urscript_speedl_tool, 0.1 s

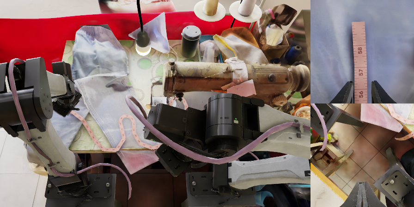R 38 538 146, -29 96 4, 72 19 67, 0. L -338 793 414, -33 92 21, 49 -3 87, 17. Camera 835, 1 88 48, 100 -1 0

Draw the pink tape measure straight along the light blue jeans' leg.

speedl(in_tool([0.000, 0.000, 0.000, 0.00, 0.00, 0.00]), a=5) # right
rq_move(255) # right
speedl(in_tool([-0.009, -0.004, 0.015, 0.03, 0.00, -0.01]), a=5) # left
rq_move(203) # left
